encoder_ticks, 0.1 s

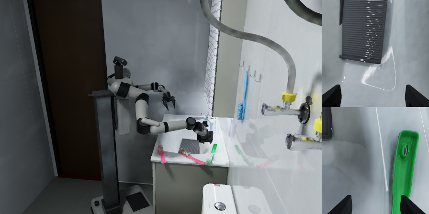R joints 24 64 36 -110 12 24 -63, 472 -461 74, 49 30 -82, 70 -69 17, 41. L joints -19 46 -27 -129 -20 4 -77, 465 22 160, 5 -55 -83, -76 52 -38, 54. Torso joints 686. Base. Camera -464 -1592 851, 43 83 -34, 89 -46 0
2323,2778,2456,798,2190,2316,1328,41,1834,2577,1743,580,1826,2093,1171,54,686,0,0,2048

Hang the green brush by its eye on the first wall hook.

2278,2771,2388,839,2180,2316,1346,41,1834,2577,1743,580,1826,2093,1171,55,686,0,0,2048
